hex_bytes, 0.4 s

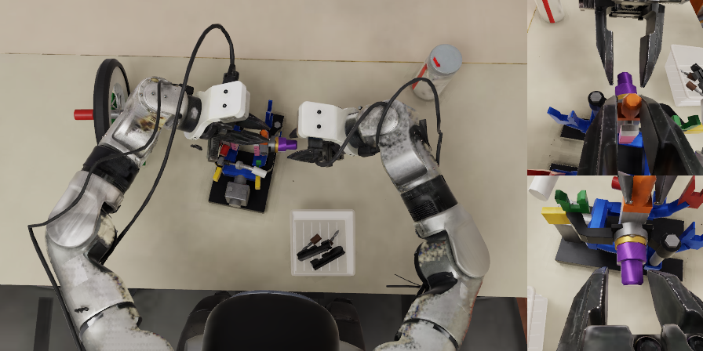R 49 841 259, -73 68 3, 3 -1 100, 28. L -2 805 266, 84 53 -7, -6 -5 -100, 12. Camera 938, 0 97 25, 100 0 0

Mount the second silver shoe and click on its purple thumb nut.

7FE8027FD800800800A5480780680380380780BA42
